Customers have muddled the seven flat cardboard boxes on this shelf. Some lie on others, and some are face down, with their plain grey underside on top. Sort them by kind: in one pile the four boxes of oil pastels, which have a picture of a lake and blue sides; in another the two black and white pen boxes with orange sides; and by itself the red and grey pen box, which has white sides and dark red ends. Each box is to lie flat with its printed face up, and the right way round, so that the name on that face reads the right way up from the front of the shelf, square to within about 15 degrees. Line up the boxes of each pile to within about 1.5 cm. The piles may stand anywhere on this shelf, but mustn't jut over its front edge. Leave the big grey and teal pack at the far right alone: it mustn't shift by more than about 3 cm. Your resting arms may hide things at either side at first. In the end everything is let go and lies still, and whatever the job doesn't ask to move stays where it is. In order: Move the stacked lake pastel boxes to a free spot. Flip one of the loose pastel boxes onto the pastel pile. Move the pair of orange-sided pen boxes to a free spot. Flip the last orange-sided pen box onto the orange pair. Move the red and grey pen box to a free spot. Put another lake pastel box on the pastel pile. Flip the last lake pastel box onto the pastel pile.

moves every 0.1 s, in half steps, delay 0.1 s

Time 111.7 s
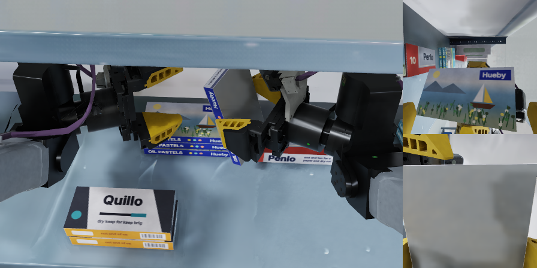C546 R513601365415510553551487585084 L492597367594504535504400501092

R490440499517498519490 L484464495522488496500
R492442499517500517490 L486466495522488496500
R494446494517500515490 L488466499522490496500
R495446492517500513490 L492474501518492499500
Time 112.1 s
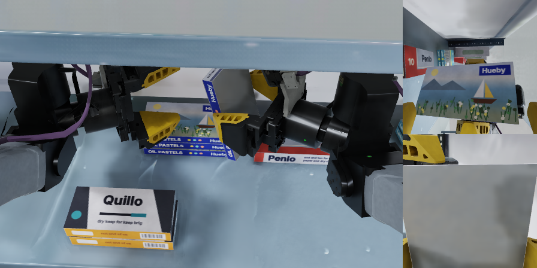C546 R512600366415506552552490585084 L491595366593502538503400497092

R497450492517500511490 L494484502512496499500
R497452492515500509490 L496494502506498500500
R497454492515500509490
R497456492515500507490
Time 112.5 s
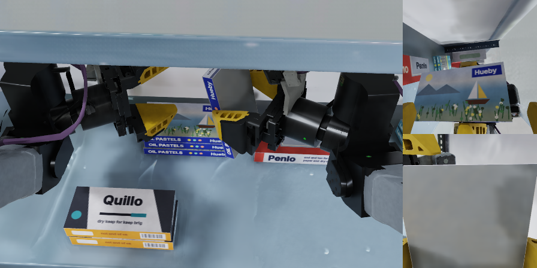C546 R512598366415505552552490585084 L490592366592499540502400491092

R499460492517500507490 L502504500
R502464494514500505490 L502504500
R502472494512502503490 L502504500
R502480496508502501490 L502504500
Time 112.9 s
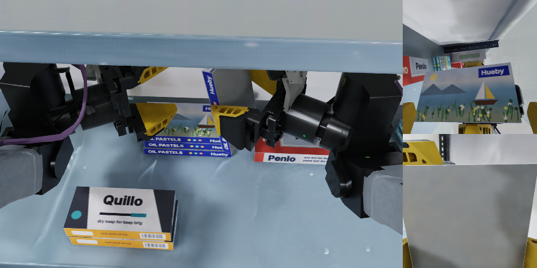C546 R511595366415500552552489585084 L490592366592498540502400490092

R502490496 L502504500
L502504500
R500506502 L502504500
R500506502 L502504500
